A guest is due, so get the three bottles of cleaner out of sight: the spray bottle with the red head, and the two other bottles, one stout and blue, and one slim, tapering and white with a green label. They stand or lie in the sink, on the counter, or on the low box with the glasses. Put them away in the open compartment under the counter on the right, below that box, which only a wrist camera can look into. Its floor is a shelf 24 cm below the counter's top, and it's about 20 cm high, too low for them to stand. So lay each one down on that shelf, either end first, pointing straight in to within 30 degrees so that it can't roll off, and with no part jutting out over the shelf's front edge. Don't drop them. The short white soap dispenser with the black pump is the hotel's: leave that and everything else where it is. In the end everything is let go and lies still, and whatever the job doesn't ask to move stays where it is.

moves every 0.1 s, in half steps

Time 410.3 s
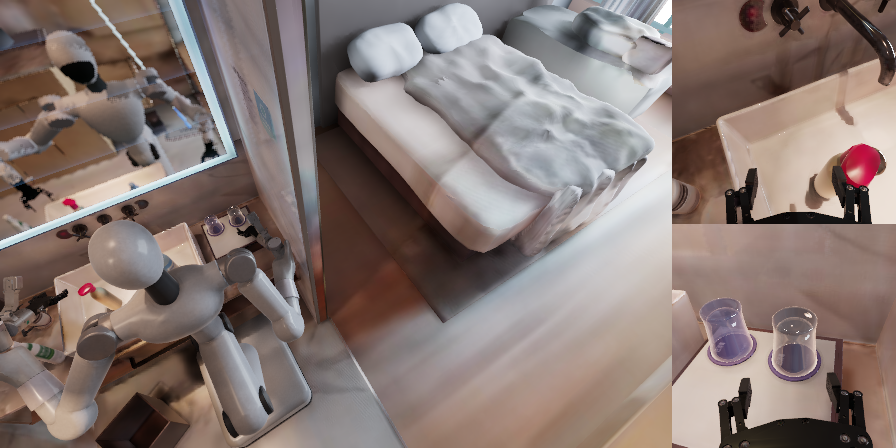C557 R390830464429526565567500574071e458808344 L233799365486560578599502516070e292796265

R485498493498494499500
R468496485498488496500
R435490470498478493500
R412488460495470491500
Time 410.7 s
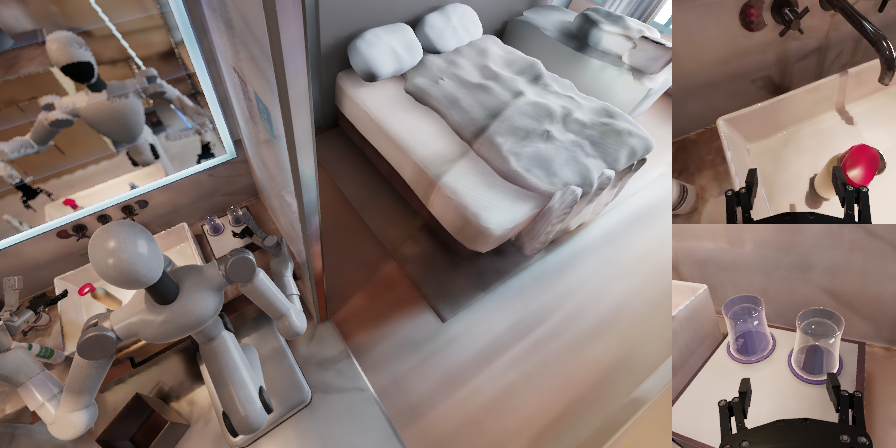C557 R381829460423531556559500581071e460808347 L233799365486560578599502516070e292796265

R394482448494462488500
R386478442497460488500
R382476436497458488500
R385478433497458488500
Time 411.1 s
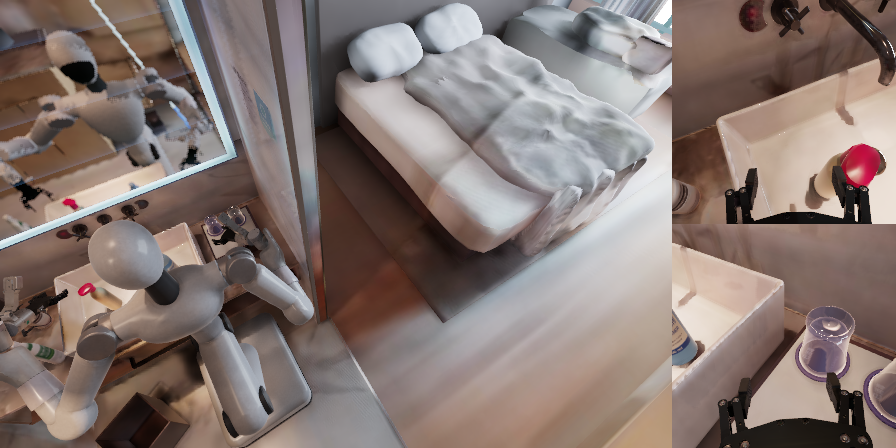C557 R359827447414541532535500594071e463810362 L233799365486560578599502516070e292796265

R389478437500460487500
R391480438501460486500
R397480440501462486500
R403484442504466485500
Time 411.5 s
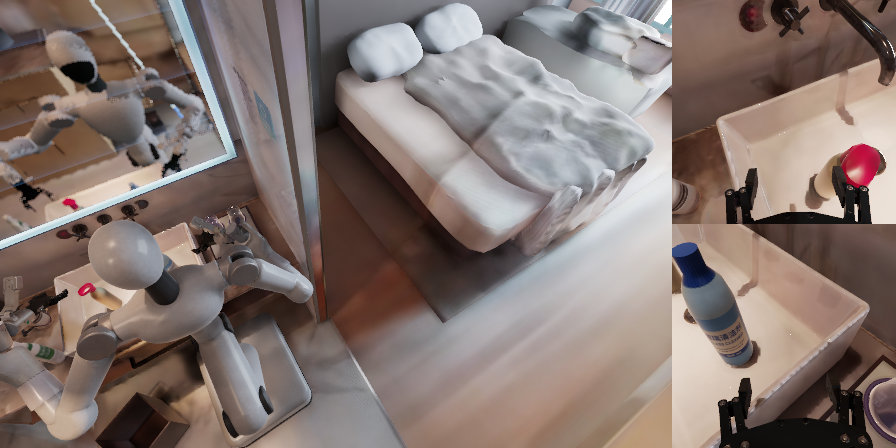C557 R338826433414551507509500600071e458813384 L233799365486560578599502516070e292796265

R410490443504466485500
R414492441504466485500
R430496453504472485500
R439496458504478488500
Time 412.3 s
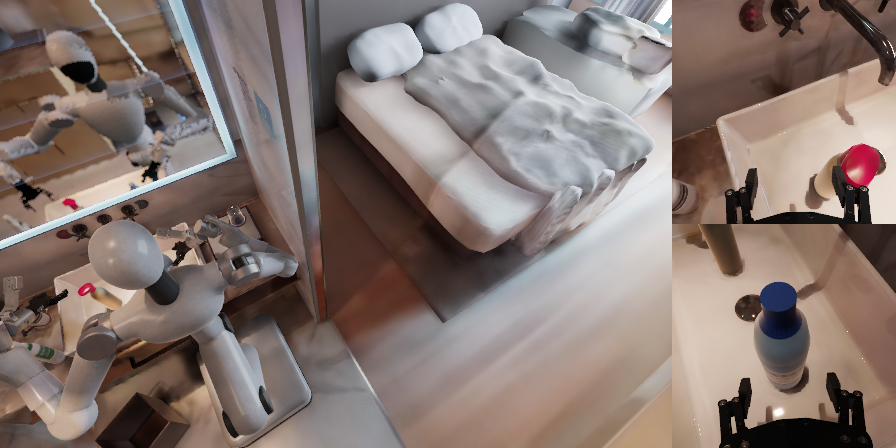C557 R318826417424564486481499598071e440813407 L233799365486560578599502516070e292796265

hold
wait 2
R489506494
R481512492
R466518489
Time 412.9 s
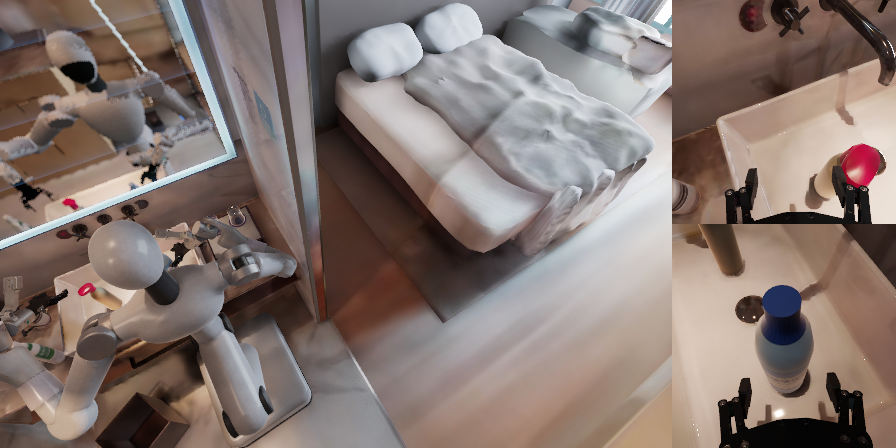C557 R316828417424564486480499598071e438814407 L233799365486560578599502516070e292796265

R454522487503500500500
R454520487
R457518490
R469514494
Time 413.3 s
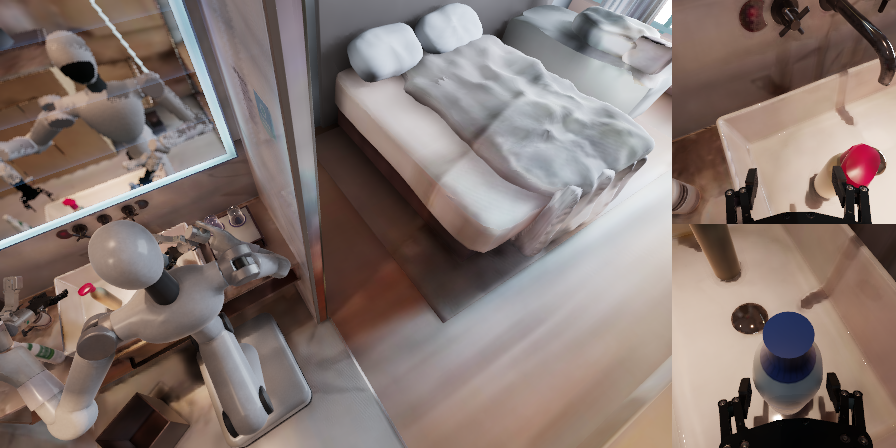C557 R308832414425564486480498598071e431816407 L233799365486560578599502516070e292796265

R479508494
R488502499500500500460
R494500501500500500460
R499500502500500500460
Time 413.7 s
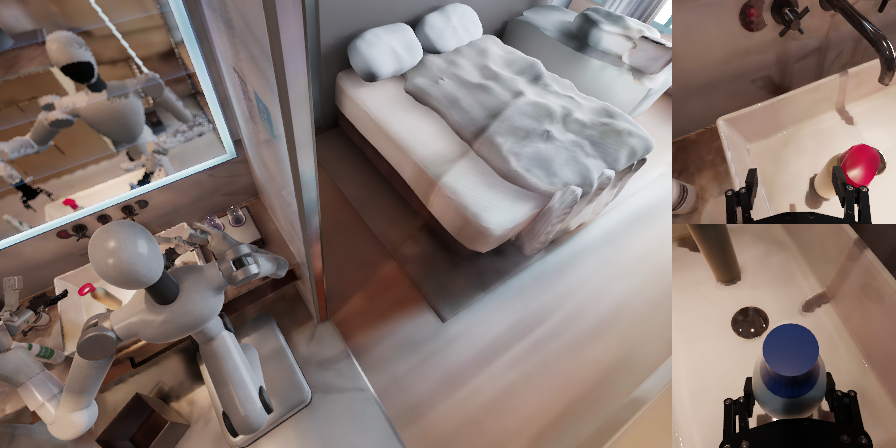C557 R306833414425564486480498598063e429817407 L233799365486560578599502516070e292796265

R500500500500500500460
R500500500500500500460
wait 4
R500478500
R500454500
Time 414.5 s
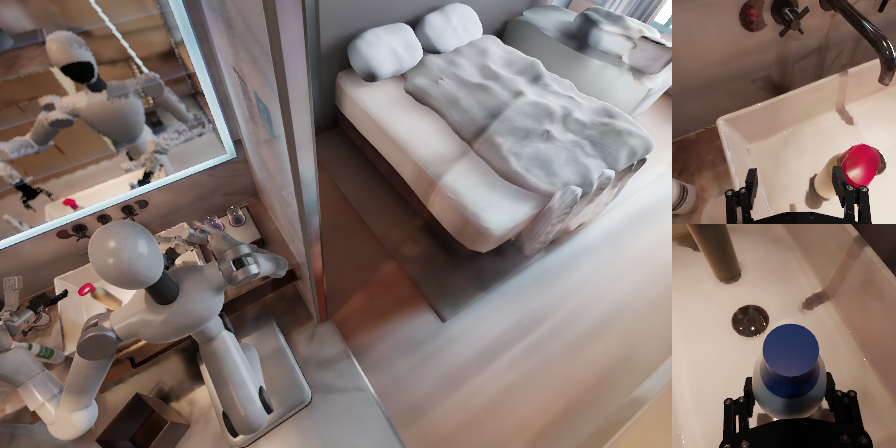C557 R306832414426566486480499598063e429816407 L233799365486560578599502516070e292796265

R500426510515502514490
R500412523530504526490
R512436527541506532490
R520458526545508533490
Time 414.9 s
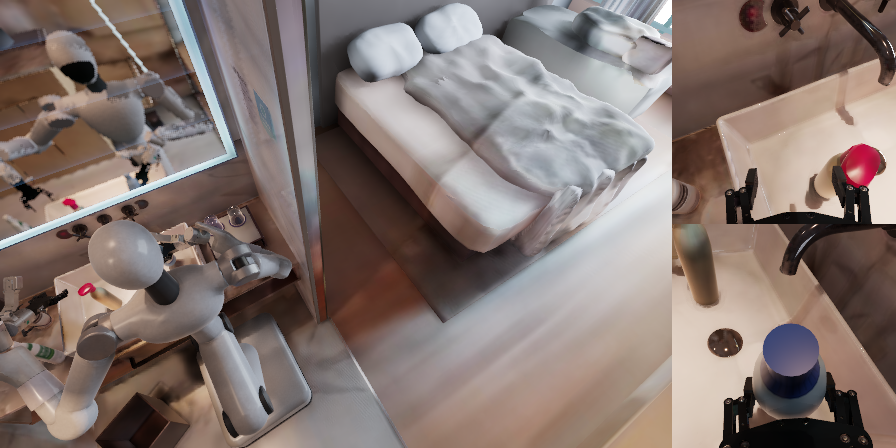C557 R306819418416554499485477596063e433816406 L233799365486560578599502516070e292796265

R528476522544508529490
R531480519542508528490
R539484518542510528490
R546488516540510526490
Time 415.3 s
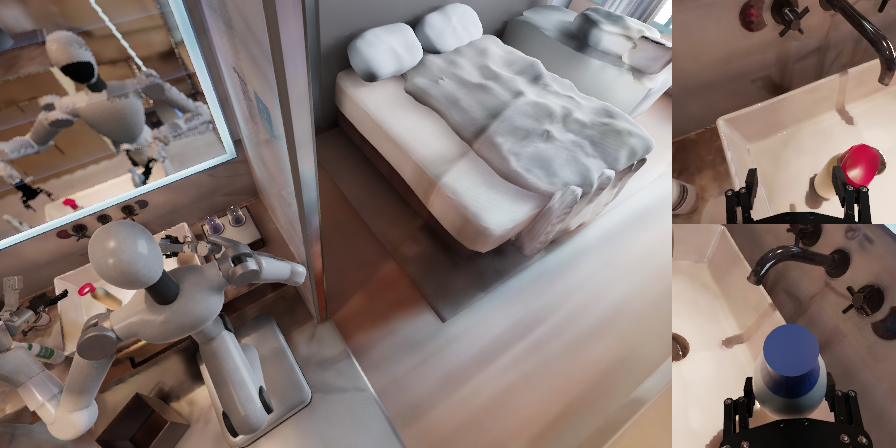C557 R311813424407532520499445584063e449815397 L233799365486560578599502516070e292796265

R556494513540508523490
R561494512543508523490
R568500507541510519490
R573508506541510516490
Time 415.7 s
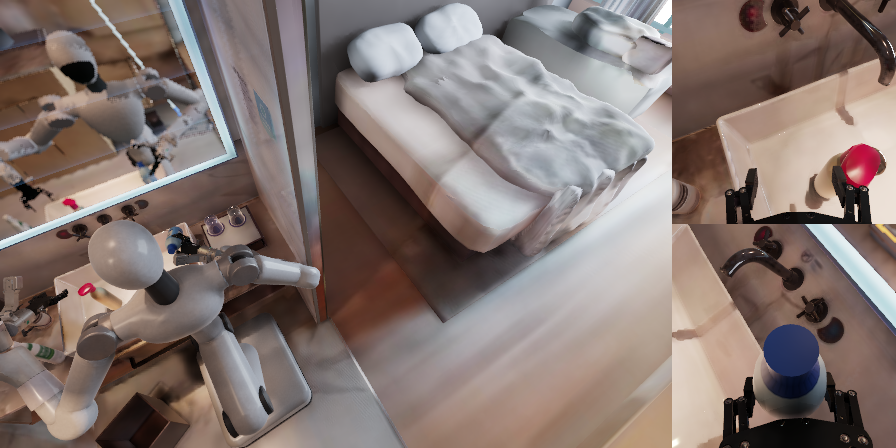C557 R324811427406503534518421559063e466806388 L233799365486560578599502516070e292796265

R579514503537508514490
R581520500537506511490
R583528494534504509490
R586534491532504507490
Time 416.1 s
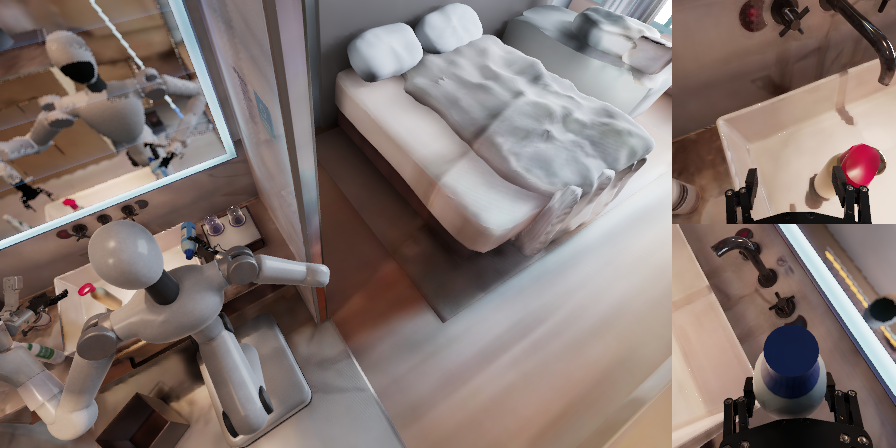C557 R341814427408485536528411535063e475797385 L233799365486560578599502516070e292796265

R592546483532502505490
R592554476530502503490
R592564463527500498490
R591568452526500495490
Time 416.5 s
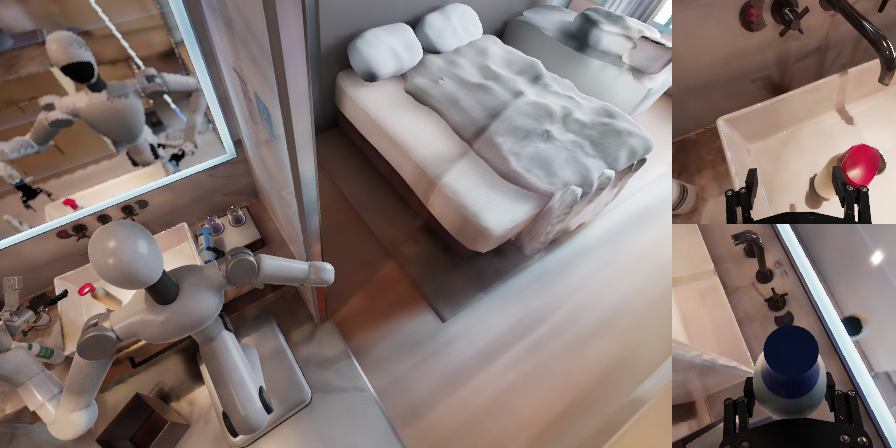C557 R359825420408476532530405513063e480791382 L233799365486560578599502516070e292796265

R589572435523498493490
R585574424520498490490
R577572411515496487490
R574568405514496485490
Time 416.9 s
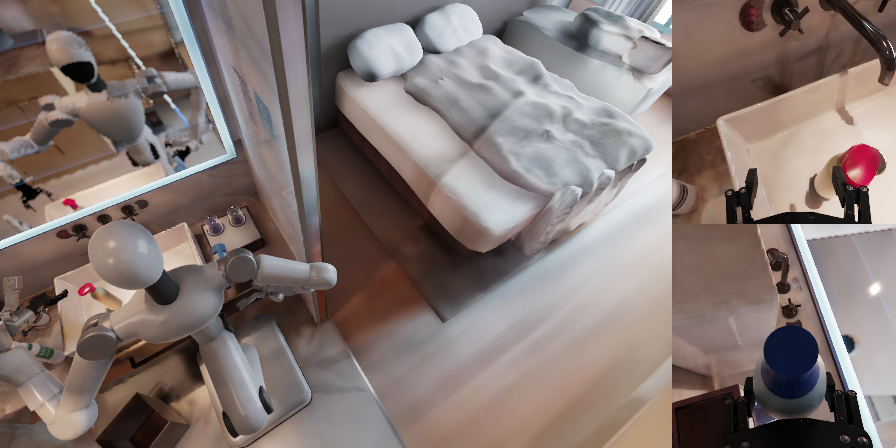C557 R376840404406479526522402499063e483788377 L233799365486560578599502516070e292796265

R569564399511496483490
R564564398509496482490
R562562394509496479490e506490454
R562564394510496477490e502490451
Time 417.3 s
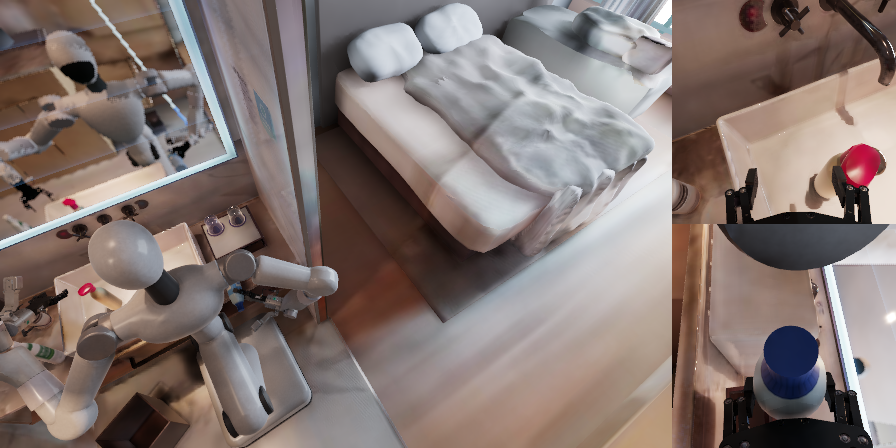C557 R389854383403492521507401491063e484786370 L233799365486560578599502516070e292796265

R558568396508496476490
R553572396508496473490
R541586408509496469490
R534600417507496465490
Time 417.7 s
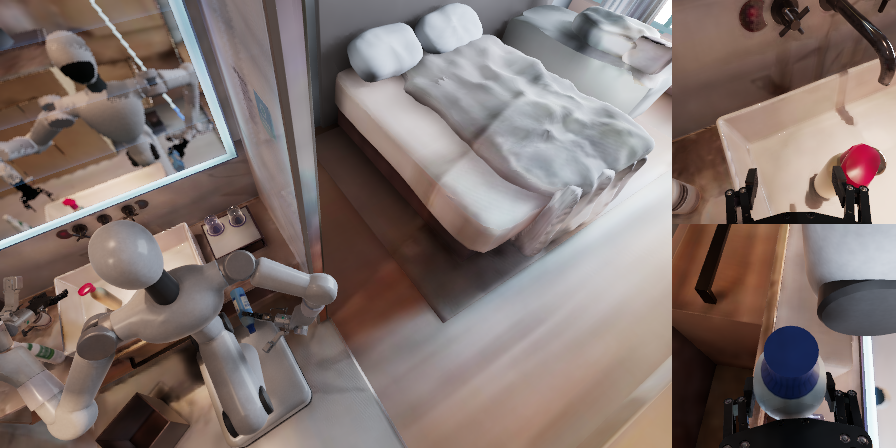C557 R399872364402512517485402484063e482787362 L233799365486560578599502516070e292796265

R508612458510500465490
R483618492513502467490
R453608537516504472490
R439596559516506477490
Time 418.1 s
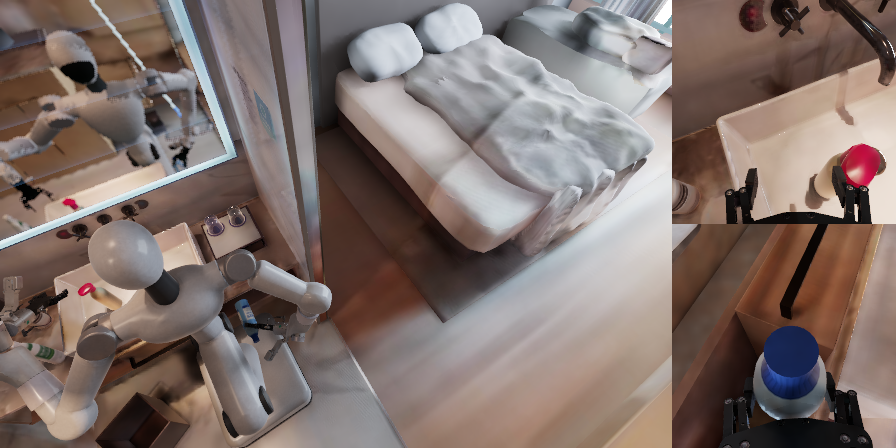C557 R397896363409535520461411477063e477795358 L233799365486560578599502516070e292796265

R434572572515506484490
R436556569513504490490
R449536556509502495490
R458524544508502496490
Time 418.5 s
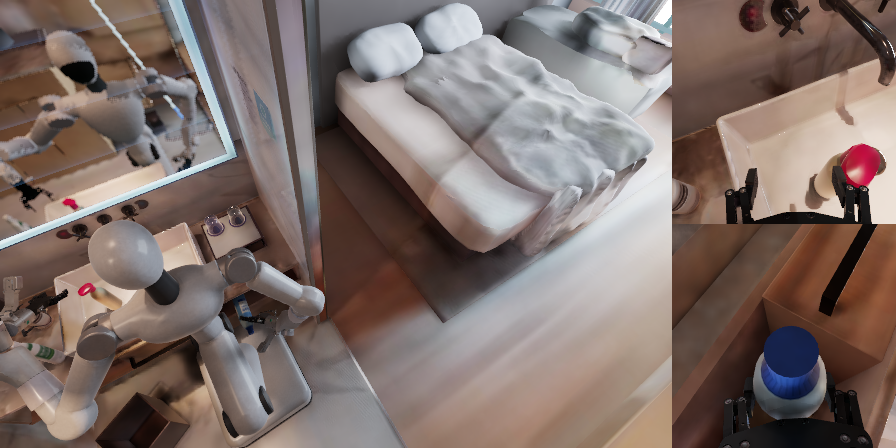C557 R387908376413542525452417472063e470803360 L233799365486560578599502516070e292796265

R476510522
R487498507
R494496501
R496496499
R496496499
R494494501
R494494501
R494494501
R494494501
R494494501
R494494501
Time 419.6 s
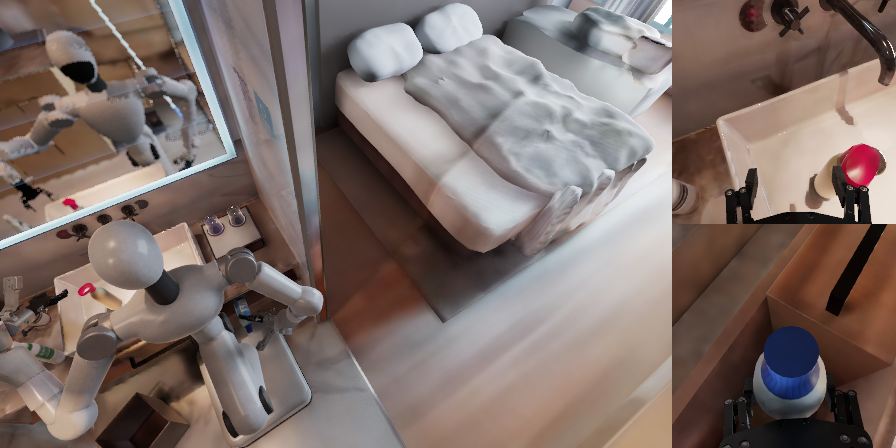C557 R386909377413542526451418471063e469805360 L233799365486560578599502516070e292796265

R494494501
R494496501
R497498500
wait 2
R488508516501502498490
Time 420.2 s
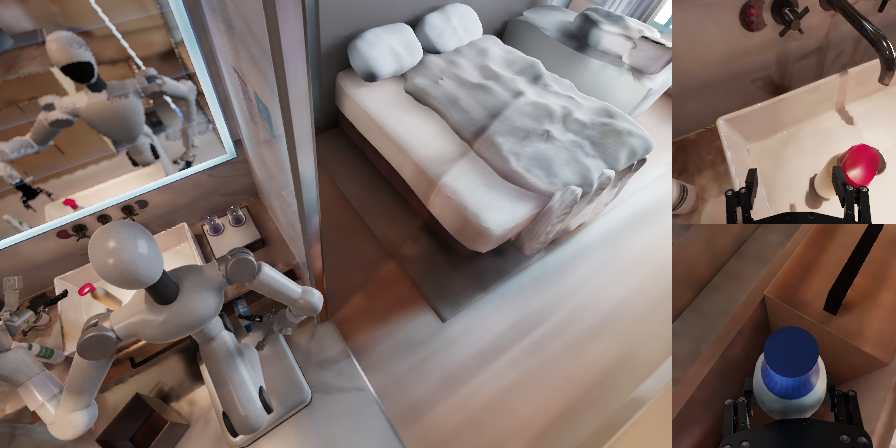C557 R385909378413542526451418470063e468806360 L233799365486560578599502516070e292796265

R477520530504502495490
R456534557507504491490
R442542571509504489490
R426542589510506490490
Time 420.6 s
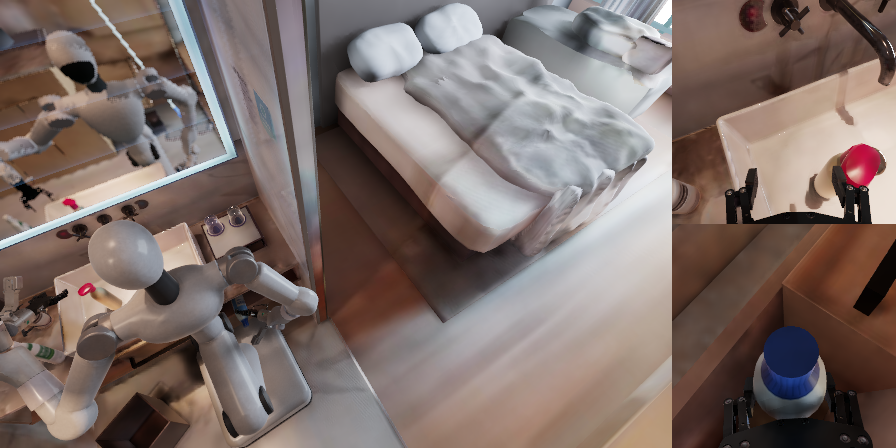C557 R377917388417547531445423468063e462811363 L233799365486560578599502516070e292796265

R421544598510506490490
R418538599509506492490
R421532595509504492490
R433522580506502495490
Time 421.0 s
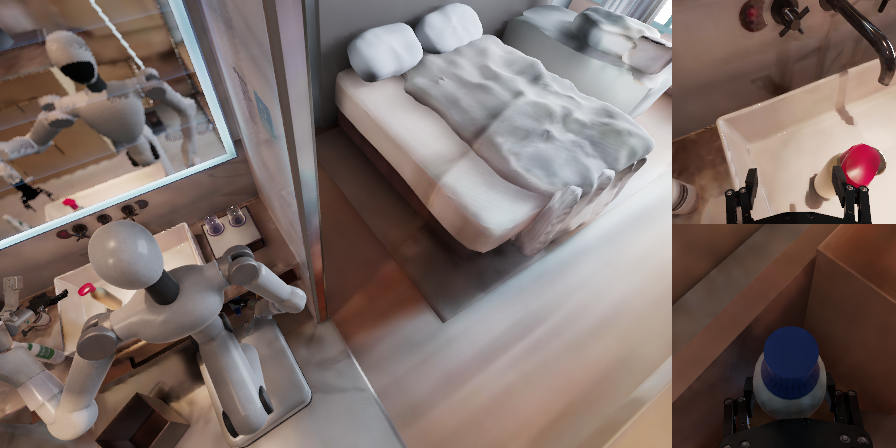C557 R362925406421551536439429466063e449819369 L233799365486560578599502516070e292796265

R444514565
R459512549
R467510540
R475508529
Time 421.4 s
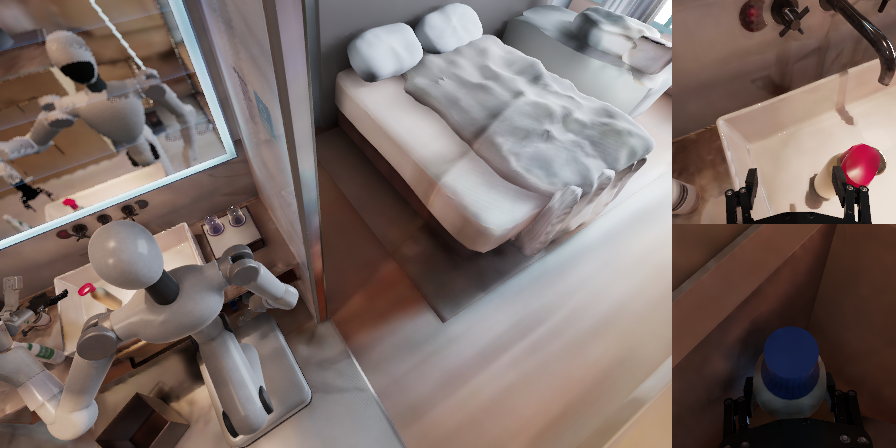C557 R355927415422551536438430465063e441823374 L233799365486560578599502516070e292796265

R480508522
R490504513
R495502506
hold
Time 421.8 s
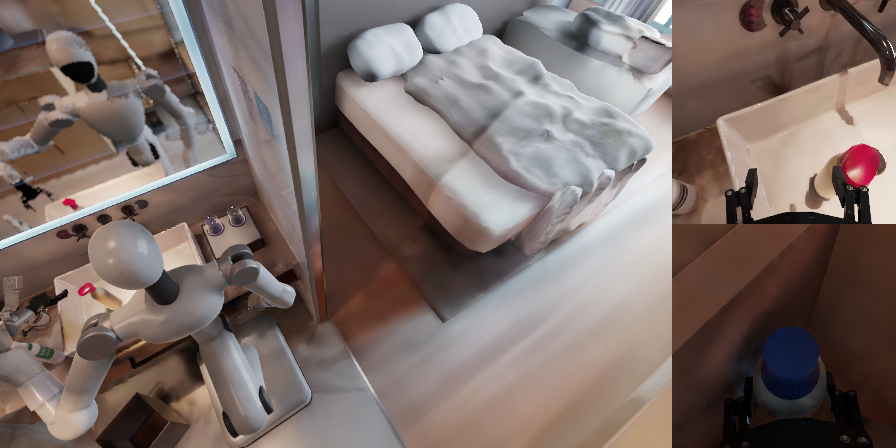C557 R353928417421550536439429465063e438823375 L233799365486560578599502516070e292796265

hold
hold
hold
R502502501498502499514
R502500501498502499509
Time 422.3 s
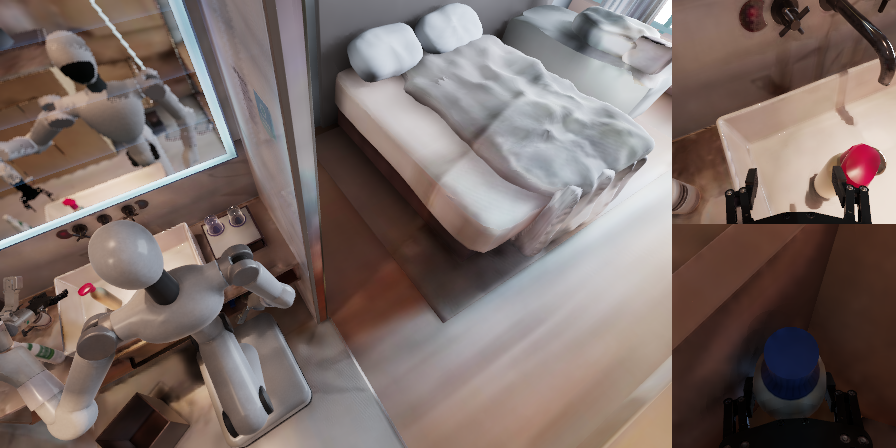C557 R352928417422550537439429465066e438823375 L233799365486560578599502516070e292796265

R503500500498500499508
R507504498
R511506499
R508506499
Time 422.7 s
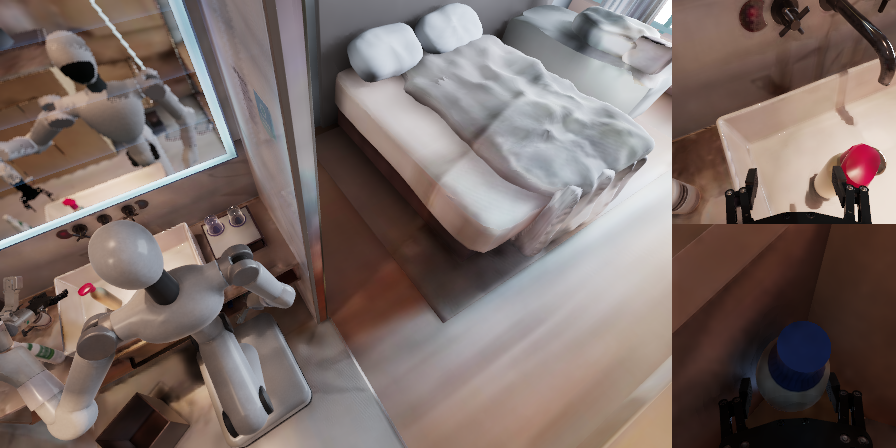C557 R352927417421550536439429465070e438823375 L233799365486560578599502516070e292796265

R508506499
R517500491
R525494484501498498500
R548492461
R563492442
